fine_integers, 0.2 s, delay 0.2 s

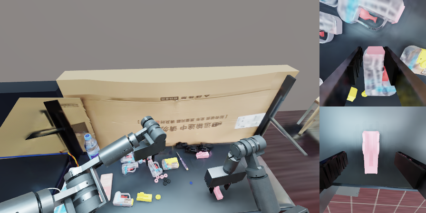R 403 -289 43, -1 0 -100, 20 -98 0, 72. L 539 51 56, 0 0 -100, 42 -91 0, 30. Base. Camera 57 1 806, 80 0 -61, 0 -100 1
40295,-28895,4311,31230,3111,-86,7177,53888,5137,5550,30689,6674,59,2964,0,0,0

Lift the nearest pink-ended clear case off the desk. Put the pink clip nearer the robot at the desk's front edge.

40409,-28825,6020,31230,3111,-87,7167,53888,5138,5550,30689,6673,59,2652,0,0,4
